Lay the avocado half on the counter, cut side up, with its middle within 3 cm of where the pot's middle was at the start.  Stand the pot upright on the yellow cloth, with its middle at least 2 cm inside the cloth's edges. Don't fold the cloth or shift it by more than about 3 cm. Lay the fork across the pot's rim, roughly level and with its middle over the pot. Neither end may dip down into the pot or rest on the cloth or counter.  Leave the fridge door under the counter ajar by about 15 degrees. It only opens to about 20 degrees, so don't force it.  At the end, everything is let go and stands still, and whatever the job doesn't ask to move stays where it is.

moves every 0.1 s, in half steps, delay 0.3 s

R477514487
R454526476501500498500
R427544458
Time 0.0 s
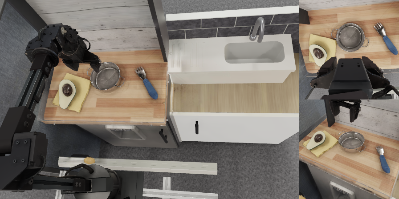C567 R435638327497600504401496515051

R409552449499496497500
R403556444496494498500
R404562447495494497500
R406562446495496496500
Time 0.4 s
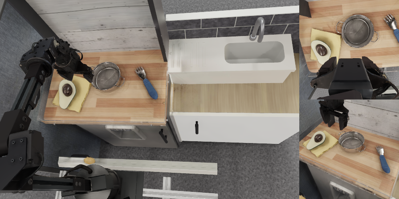C567 R426646321498600502401498516051

R409562445495494496500
R440558462498494499500
R474558481
R494534490
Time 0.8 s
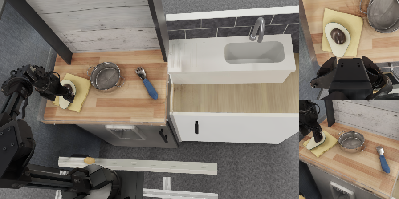C567 R407657312500600500401500515051

R499510493
hold
R496498498
R496498498
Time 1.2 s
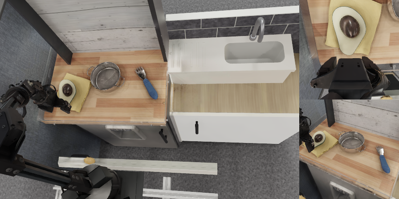C567 R402667308501600499401501512051

R496498498
hold
hold
hold
hold
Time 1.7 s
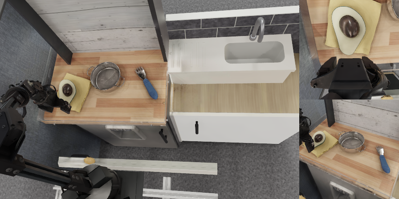C567 R402667308501600499401501513051

hold
R496514498
R491528496500498500500
R497526510499506502500
R507524523498516499500
R509512531498524499500
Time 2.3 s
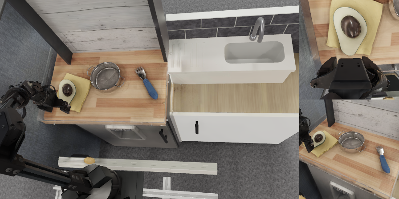C567 R401668308500600501401500513051

R509504536498526499500
R504498529500516500500
R504498515
R503496508
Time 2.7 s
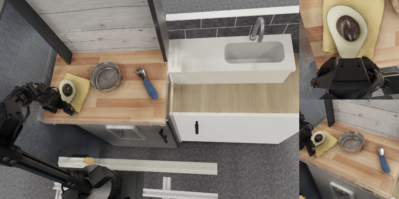C567 R402673310501600499402502522051

R503496508
R501496507
R501496507
R504498506
R503500504
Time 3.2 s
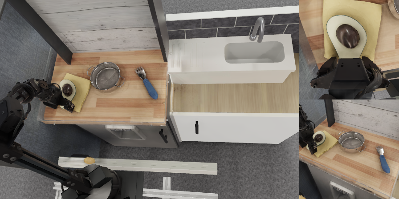C567 R402673312501600499403501526051

hold
hold
hold
R500500500500500500460
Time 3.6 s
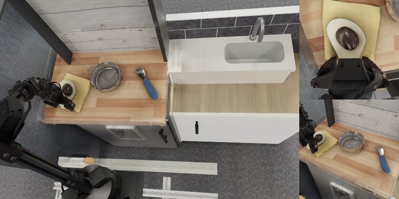C567 R402672313501600499404501527051

R499500502502500501460
R500500500500500500462
R500500500500500500463
R500500500500500500464
R498500499500500500464
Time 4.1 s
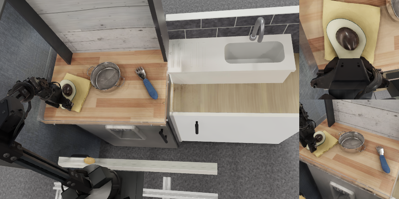C567 R402672313501600499404501527038

R504472500502484501490
R510444503502468501490
R546458498503444504490
R579478498505428504490
R601492493502430501490
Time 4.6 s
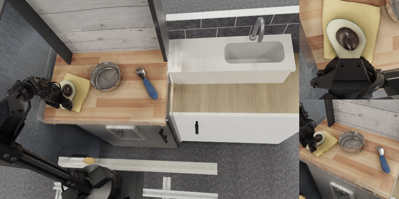C567 R403670312502600497402502520037

R605494493500430500490
R605492493500432500490
R605492490499432502490
R604494488499432502490
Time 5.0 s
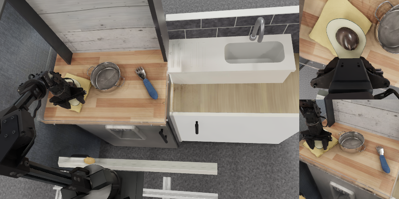C567 R418665313501600498407501464037

R605494490502432501490
R602498491500432500490
R599502492498432499490
R559536493497444501490
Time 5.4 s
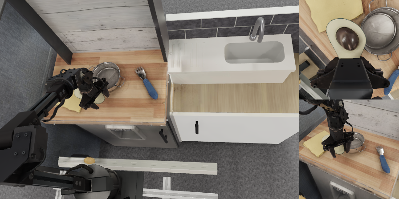C567 R440663313501600500443501418037

R521566493499458502490
R503560495497476501490
R496540489495494502490
R496520494
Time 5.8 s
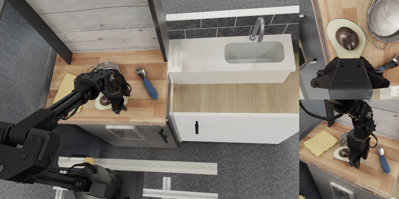C567 R455666313501600500487500401037

R495508493
R496504494
R495504496
R495504496
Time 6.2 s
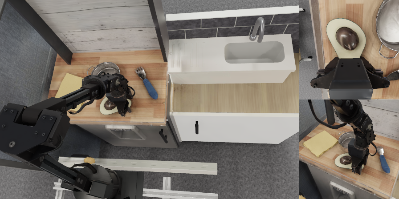C567 R455673313500600499494499400037

R496504494
R497502496
hold
hold
hold
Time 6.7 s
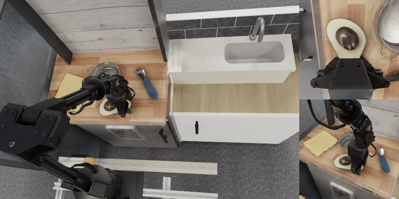C567 R455673312500600499494499400037

R500500500500500500516
R500498500500500500516
R500500500500500500513
hold
R501472503501502498500
R503446504
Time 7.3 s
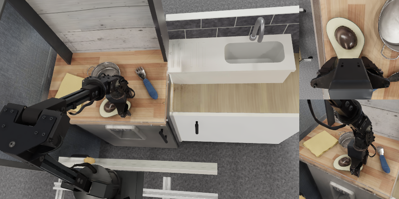C567 R455673312500600499494499400050

R478434518503512499500
R455434534504524497500
R429456550504522497500
R413476556503522499500
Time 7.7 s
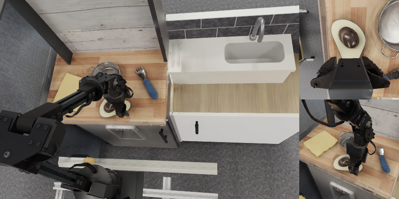C567 R454669311499600497490497400051

R410486554500520500500
R410492552498520499500
R448516530499512497500
R480538510501504498500
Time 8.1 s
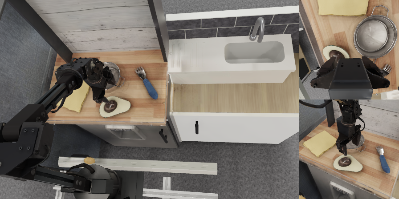C567 R441661320499600500469500405051

R497528501
R500510500
hold
hold
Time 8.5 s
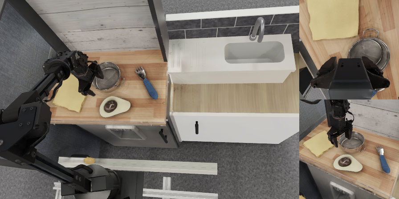C567 R432664326500600500461500408051

R501516498500502500476
R503530499500502500476
R502538496498500499487
R500538496
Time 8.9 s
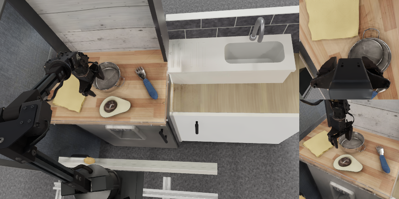C567 R432665326500600500461500408046

R500522496
R499508497
hold
hold
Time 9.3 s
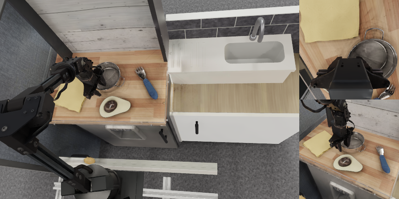C567 R433671326500600500460500408028

R498500499500502500473
R498500499500502500473
R500500500500500500487
R501502498497500501495
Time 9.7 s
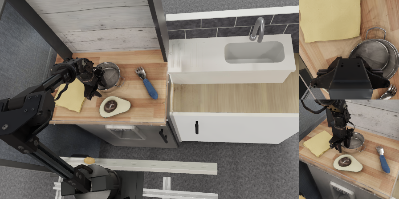C567 R433672325500600500460500408021

R501502498498500499495
R500502500498502499495
R501470503500490500495
R502440505501480498495
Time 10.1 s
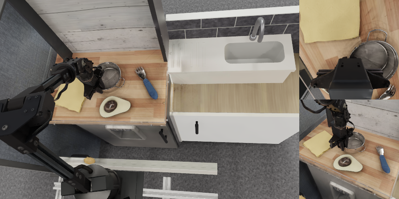C567 R433671326500600501460501408006

R469446490500458500495
R439462479504438502496
R410480470506428501496
R397494464506424501496
R421516466502432501496
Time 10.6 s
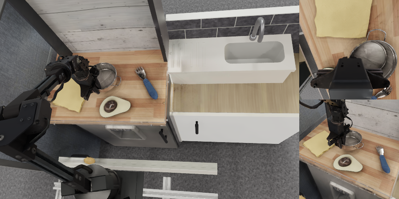C567 R430666323500600497478497402006

R447530477500444500496
R476528491500472500496
R493524497500492500496
R498512499
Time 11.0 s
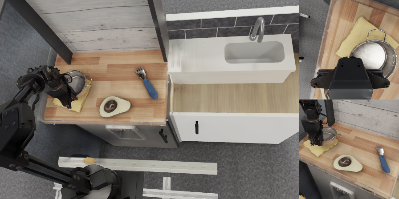C567 R413666318500600499528499404006

hold
R499502497
R500502496
R500502496
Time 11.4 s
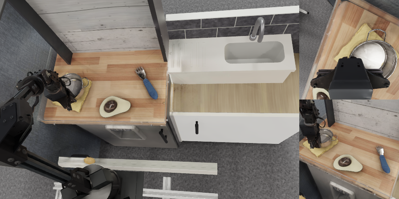C567 R411669318500600500535500406006

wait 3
R500500500500500500540
R500500500500500500540
R499500502500500500536
R498496504502500501517
R509468504503506499506
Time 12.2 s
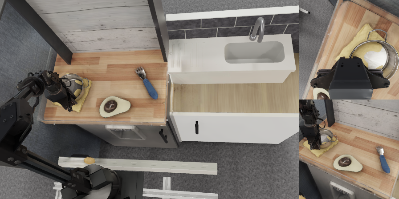C567 R411670317500600499536499407025

R516440508503510499500
R557456501504514500500
R597482496506520501500
R624494491503528499500
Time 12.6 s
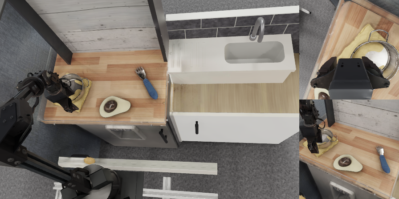C567 R411668316501600498536498407051

R629494491501528498500
R626492492501528498500
R628492488501530498500
R626494487501528498500
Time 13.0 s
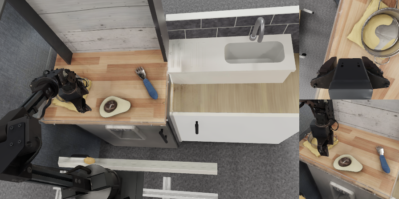C567 R428664314499600498523498403051

R627496490502528496500
R582520491501524498500
R538542494501518498500
R514530498501508498500
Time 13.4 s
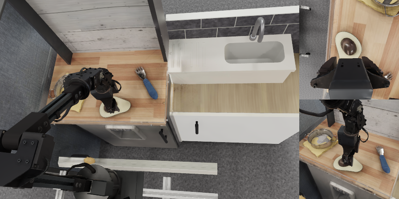C567 R451663312499600499507499400051

R504512495
R506500501
R506500501
R504500500
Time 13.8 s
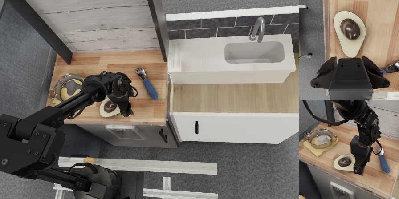C567 R458667311499600499499499400051

R506500501
R505500498
R504500500
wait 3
R506514501
R509528500500502500500
R495530497497500501500
R476528499
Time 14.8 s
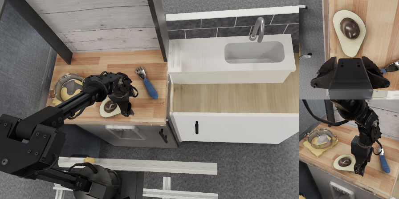C567 R459668311500600500498500400051

R468514502
R464502501500498500500
R477498502
R488498503
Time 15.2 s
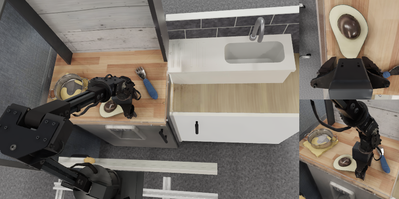C567 R459673311500600500498500400051

R493500501
R495500502
R494498504
R495498502
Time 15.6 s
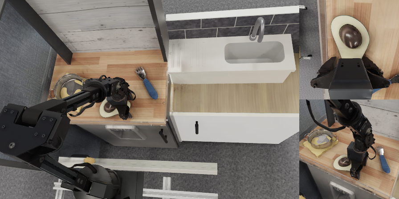C567 R456674311500600499498499400051

R495500502
hold
hold
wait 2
R500498500502500501460
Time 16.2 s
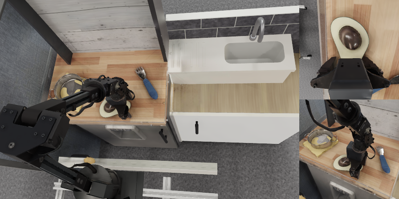C567 R455674311500600499499499400051

R500500500500500500460
R500500500500498500463
R500498500501498498465
R501500498500500500466
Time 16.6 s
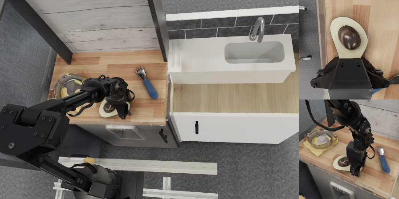C567 R455674311500600499498499400037

R500500500500500500466
R493474510500514500490
R487446518500532500490
R466446548498556499490
R455454580501574498490
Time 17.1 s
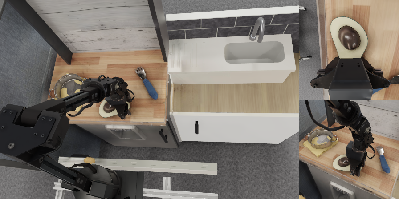C567 R454673311500600499495499400035

R450474580501572498490
R453490570501570498490
R470530539500554500490
R488566512498540499490
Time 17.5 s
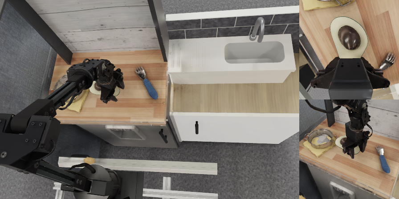C567 R448664321499600500449500414035

R500562500497524501490
R501542494496504500490
R500520496
R498506499
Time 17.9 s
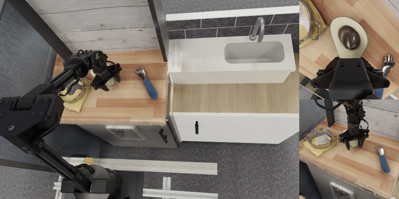C567 R443670328500600501420500440035

hold
hold
hold
hold
